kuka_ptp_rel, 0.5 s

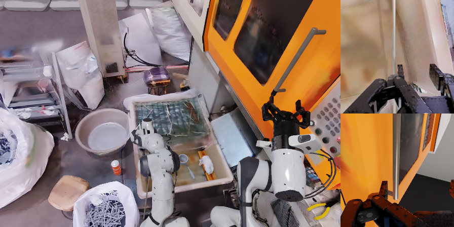R joints -20 -65 2 -118 -5 156 2, 237 -252 1293, 91 -35 23, 36 93 -3, 87. L joints -1 39 6 -95 -1 121 11, 621 255 349, -23 5 -97, 13 99 2, 43. Camera -219 252 1748, 67 -13 -73, -12 -99 6

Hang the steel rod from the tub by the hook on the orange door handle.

R: PTP_REL {A1 -2.97, A2 9.33, A3 -0.03, A4 15.30, A5 -0.42, A6 4.70, A7 1.45}
L: PTP_REL {A1 0.52, A2 7.33, A3 -0.99, A4 4.24, A5 -0.34, A6 0.18, A7 0.97}
L: GRIP(43.7)
